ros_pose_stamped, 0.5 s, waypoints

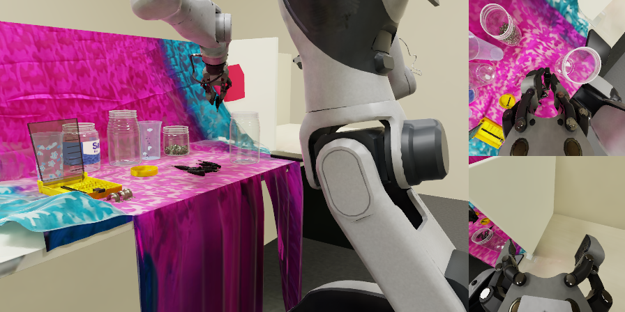R 351 -452 340, 89 37 -28, 37 -93 -3, 121. L 382 -3 210, 33 -46 -82, -81 -58 1, 11. Camera -429 1017 274, 58 -79 -19, -81 -59 0
right_pose: {position: {x: 0.3512, y: -0.4525, z: 0.3397}, orientation: {x: -0.786, y: -0.142, z: -0.588, w: 0.126}}
right_gripper: {position: 0.1206}
left_pose: {position: {x: 0.3823, y: -0.0027, z: 0.2100}, orientation: {x: 0.851, y: -0.434, z: 0.262, w: 0.138}}
left_gripper: {position: 0.0113}

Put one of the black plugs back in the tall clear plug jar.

left_pose: {position: {x: 0.3458, y: -0.0573, z: 0.2523}, orientation: {x: 0.792, y: -0.475, z: 0.327, w: 0.200}}
left_gripper: {position: 0.0000}
